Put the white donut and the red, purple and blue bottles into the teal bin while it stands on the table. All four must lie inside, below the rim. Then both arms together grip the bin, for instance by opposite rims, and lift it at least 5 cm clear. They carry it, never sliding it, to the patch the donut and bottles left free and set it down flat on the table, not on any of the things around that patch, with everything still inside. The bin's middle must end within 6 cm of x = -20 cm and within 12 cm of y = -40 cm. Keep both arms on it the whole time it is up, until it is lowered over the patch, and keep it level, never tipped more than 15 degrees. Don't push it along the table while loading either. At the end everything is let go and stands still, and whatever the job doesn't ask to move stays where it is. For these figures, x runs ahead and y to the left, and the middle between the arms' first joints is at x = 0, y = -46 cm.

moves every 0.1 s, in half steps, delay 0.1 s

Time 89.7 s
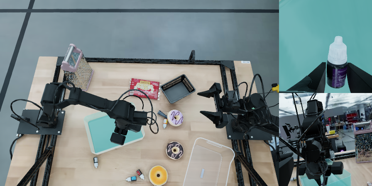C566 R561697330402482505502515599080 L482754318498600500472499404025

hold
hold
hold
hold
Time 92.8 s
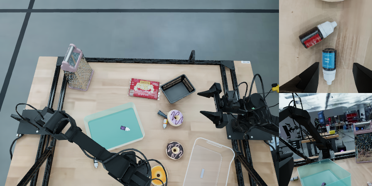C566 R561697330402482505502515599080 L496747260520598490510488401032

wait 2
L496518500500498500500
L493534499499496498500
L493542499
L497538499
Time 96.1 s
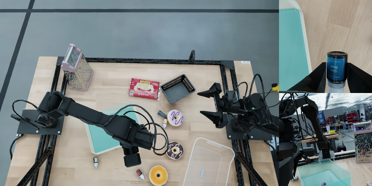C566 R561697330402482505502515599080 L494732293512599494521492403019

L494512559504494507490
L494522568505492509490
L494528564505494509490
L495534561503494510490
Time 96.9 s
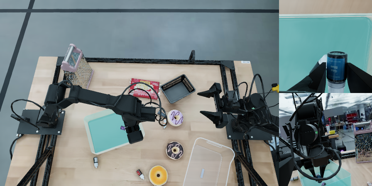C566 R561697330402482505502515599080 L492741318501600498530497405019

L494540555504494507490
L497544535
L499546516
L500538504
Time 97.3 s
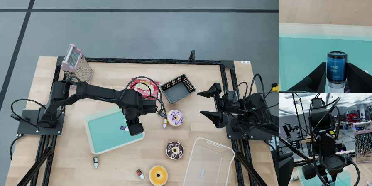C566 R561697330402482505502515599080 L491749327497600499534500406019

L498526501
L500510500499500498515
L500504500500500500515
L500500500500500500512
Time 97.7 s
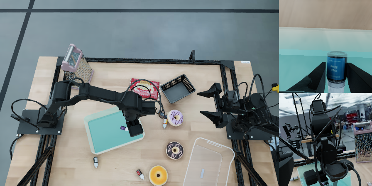C566 R561697330402482505502515599080 L490754327498600499534500406025

hold
hold
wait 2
L500480500
L501458497
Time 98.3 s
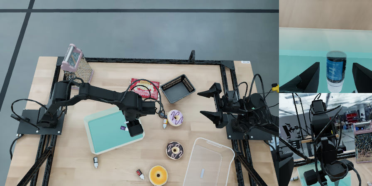C566 R561697330402482505502515599080 L491753327498600499534500406032

L507440479499510498500
L509436460499520498500
L511442443501528497500
L513452437500532496500
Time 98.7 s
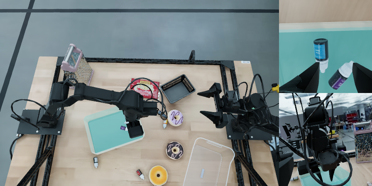C566 R561697330402482505502515599080 L492742322498600499526500403032

L514456435500534496500
L514458435500534496500
L512466449501526497507
L507476461501518497507
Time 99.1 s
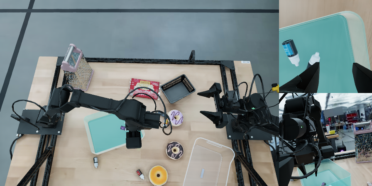C566 R561697330402482505502515599080 L495734309501600499503499400033

L503490483502508499500
L503496496
L501500502
hold
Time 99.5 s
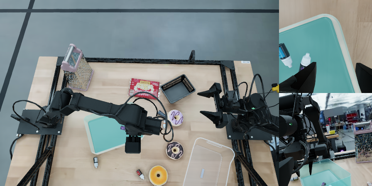C566 R561697330402482505502515599080 L496731305502600499498500400038

hold
hold
L504504491499506498500
L513514464498526496500
L527528428500550496500
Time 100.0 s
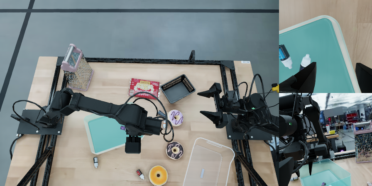C566 R561697330402482505502515599080 L496732304502600499494499400038

L534538398501568493500
L532542381502576490500
L524546374501580488500
L516544380499574489500
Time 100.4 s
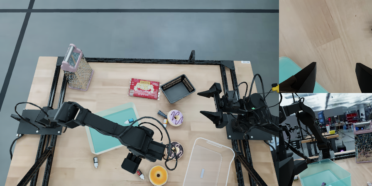C566 R561697330402482505502515599080 L502740283506600497449500414038

L508538400501560493500
L504522437502538495500
L500508473501516497500
L501502497
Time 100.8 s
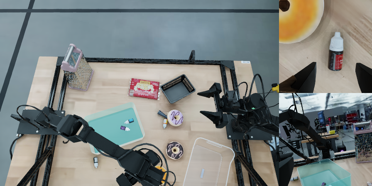C566 R561697330402482505502515599080 L503747266509599494422503438038

hold
hold
hold
hold
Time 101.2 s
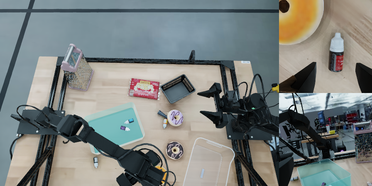C566 R561697330402482505502515599080 L503747267509599494422503438038

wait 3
L500516500500502500500
L500534500498506501500
L499540498
L498536501
L500528500
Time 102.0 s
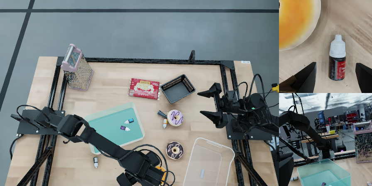C566 R561697330402482505502515599080 L503753267509599493420503440038

L500522500
L500512500500500500462
L500506500500500500462
L500502500500500500476
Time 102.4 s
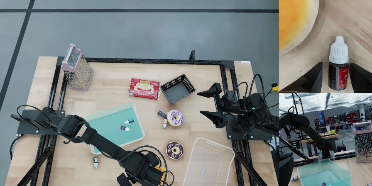C566 R561697330402482505502515599080 L503756267509599493420503440022

L500500500500500500483
L498502501500500500483
L498502501500500500483
L500468500
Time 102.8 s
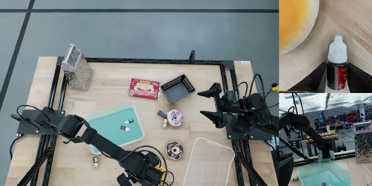C566 R561697330402482505502515599080 L503756267509599493420503440019

L500438500
L502448499
L498482501
hold
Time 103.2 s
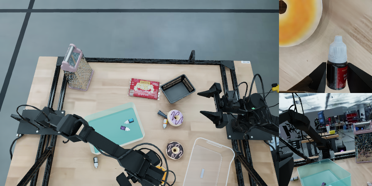C566 R561697330402482505502515599080 L503748267509599493420503440019

hold
hold
hold
L491482518500502500490
L480468535504502503490
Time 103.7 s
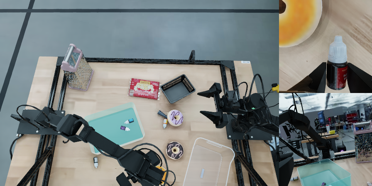C566 R561697330402482505502515599080 L502748267509599493420503440019

L467450559504504504490
L460438572504506504490
L454434577503506505490
L456434578503506505490
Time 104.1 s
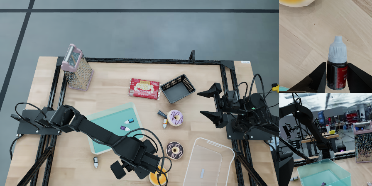C566 R561697330402482505502515599080 L496737279506600495418502442019

L459448570504506503490
L464462561504506503490
L468472552
L469486554502504504490
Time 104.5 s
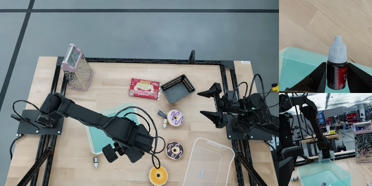C566 R561697330402482505502515599080 L489727292504600496416501445019

L468502556503506505490
L469524554505506506490
L471536548505508506490
L478548540504508504490
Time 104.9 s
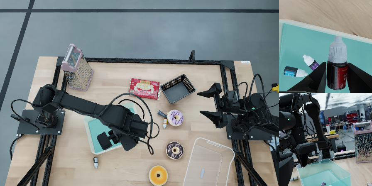C566 R561697330402482505502515599080 L483728303500600498414499448019

L481550534502506504490
L487554522
L491554513
L496554506
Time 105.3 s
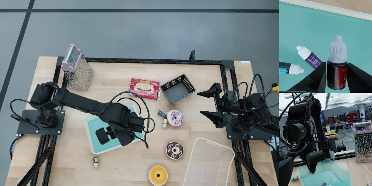C566 R561697330402482505502515599080 L479738309498600499413497451019

L499554503
L500552500
L500550500
L500536500
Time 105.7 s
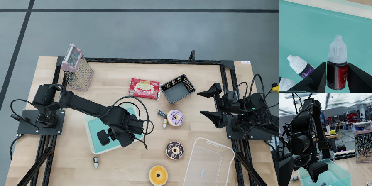C566 R561697330402482505502515599080 L479749309498600499413498451019

L500524500
L500510500500500500515
L498504501500500500515
L498500501500500500513
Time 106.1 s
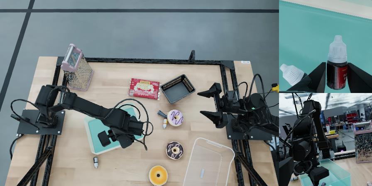C566 R561697330402482505502515599080 L479753309498600499413498451025

hold
hold
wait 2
L500478500
L499454498
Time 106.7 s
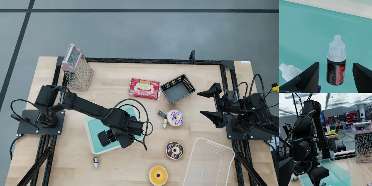C566 R561697330402482505502515599080 L479753309498600499413498451032

L511432490499496498500
L519422479498490496500
L533432463493480490500
L542448454489472488500
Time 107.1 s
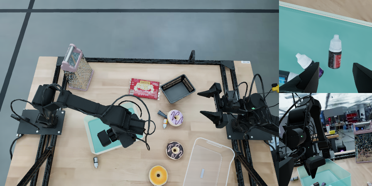C566 R561697330402482505502515599080 L481740307500600498415499448032

L537466459490476489540
L527476469493482495540
L514488484496492497535
L504496496499498498516
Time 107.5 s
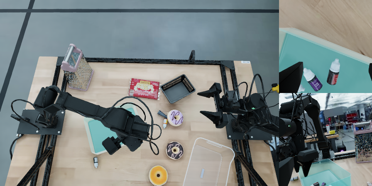C566 R561697330402482505502515599080 L488733299506600493424501436069

L500500500500500500506
hold
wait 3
L509502495499498498500
L529508478497490495500
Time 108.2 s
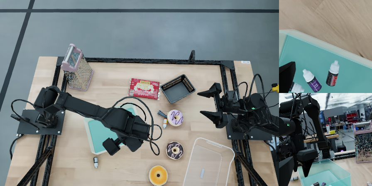C566 R561697330402482505502515599080 L488733299507600493424501435079

L555516454495480491500
L576522433494472488500
L586528418490468485500
L586532409486466485500
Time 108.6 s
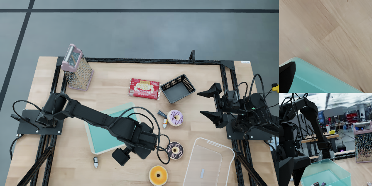C566 R561697330402482505502515599080 L500737289515599491434503425079

L577536409484466486500
L564534414485470488500
L548528431487476491500
L528518457493486495500
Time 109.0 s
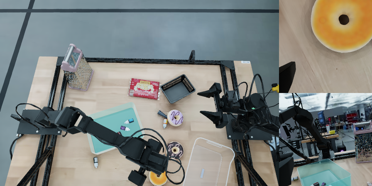C566 R561697330402482505502515599080 L514745271526596486453500412079

L511508481496494497500
L503502496
hold
hold
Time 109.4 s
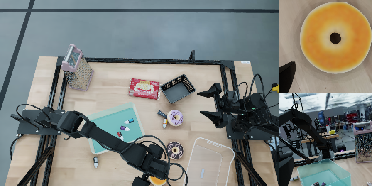C566 R561697330402482505502515599080 L517747268529595486457499410079

hold
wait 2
L496514497
L496528497
L496536500
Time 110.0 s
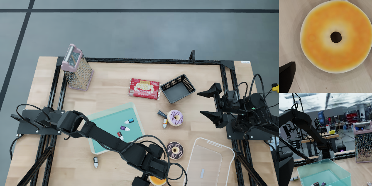C566 R561697330402482505502515599080 L516748268529595486457499410079

L497534499
L501528497
L505524497
L511514495
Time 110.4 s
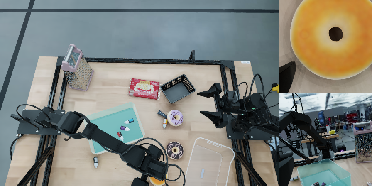C566 R561697330402482505502515599080 L516754267529595486457499410079

L514508493
L509502495501500502494
L502500499501500502494
L500502500500500500488
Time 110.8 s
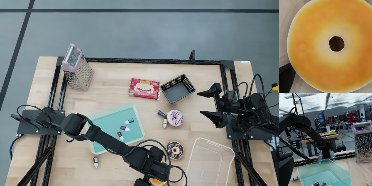C566 R561697330402482505502515599080 L518755266528595486457499410077

L500502500500500500488
L501502502500500500488
L500500500500500500494
L498502501500500500494
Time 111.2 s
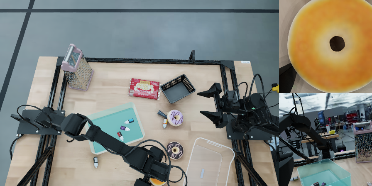C566 R561697330402482505502515599080 L518755266528595486457499410076

L498488501500500500494
L500472500500500500504
L500454500
L502444499
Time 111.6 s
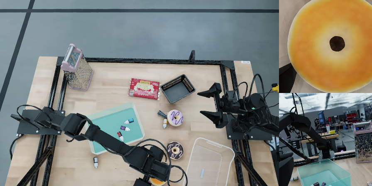C566 R561697330402482505502515599080 L518752266528595486457499410076

L502466499
L500488500
hold
hold
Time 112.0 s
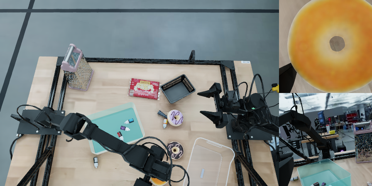C566 R561697330402482505502515599080 L518747266528595486457499410076

hold
hold
L480482514501494502500
L460468527501488502500
L436450546500480504500
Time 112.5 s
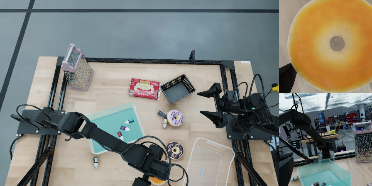C566 R561697330402482505502515599080 L515745268528595487459499409076

L422442555499476507500
L416438560499474507500
L414438561500474504500
L424458554500478504500
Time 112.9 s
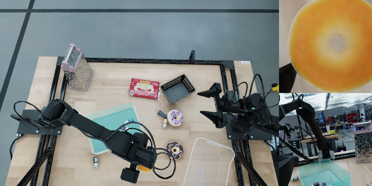C566 R561697330402482505502515599080 L501732279526596491474498403076

L436476546500480504500
L446486536500484504500
L446496539501480506500
L442504540501474506500
